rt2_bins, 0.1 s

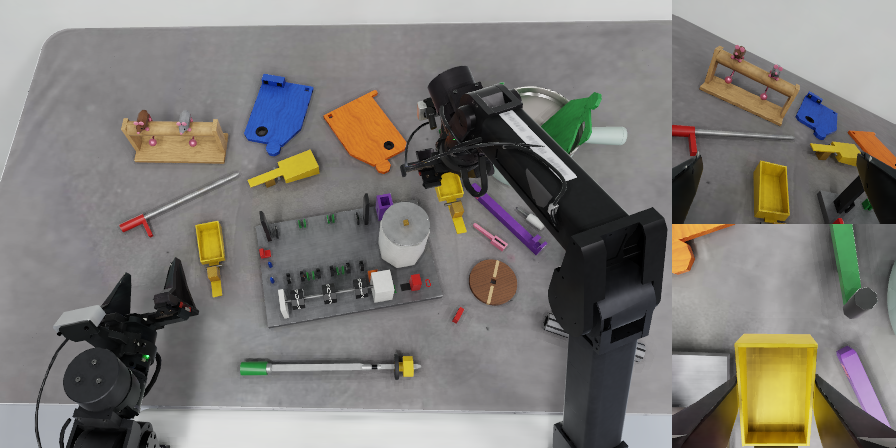R 442 -149 82, 20 3 -98, 22 -98 1, 40. L 245 293 143, 99 0 -17, 8 -89 44, 88. Camera -1 2 866, 41 4 -91, 2 -100 -3

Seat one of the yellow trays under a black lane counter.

0 123 140 142 127 126 127 255 128 128 128 128 128 128 0
